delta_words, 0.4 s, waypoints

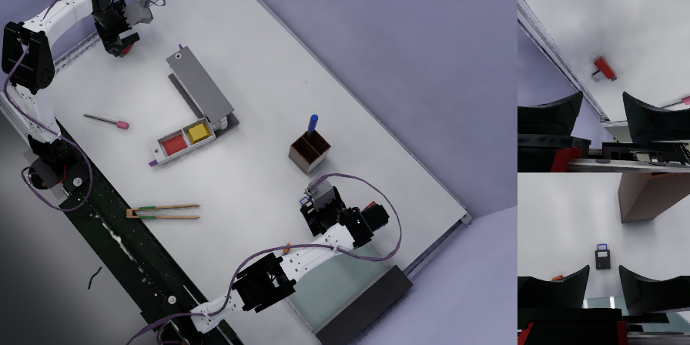R 156 1295 206, -41 70 59, 82 0 57, 58. L -433 1300 714, 11 99 6, 39 1 -92, 79. Camera 1356, 0 97 23, 100 0 0

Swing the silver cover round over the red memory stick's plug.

R right 0 tipaway 0 open 1 L right 10 down 2 away 2 tipnear 1 cw 7 tipright 1 open 1
